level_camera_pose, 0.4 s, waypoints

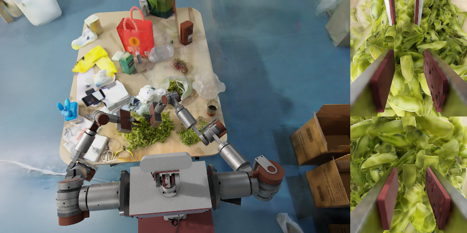R -204 1295 631, -44 89 -8, -18 0 98, 25. L -275 1283 613, 69 71 13, 18 0 -98, 26. Camera 1369, -1 89 46, 100 2 0
R449824408456589492482500598025 L431821403569571513518500402026

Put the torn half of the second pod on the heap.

R457816407456589492481500598030 L431816403568572512518500402025
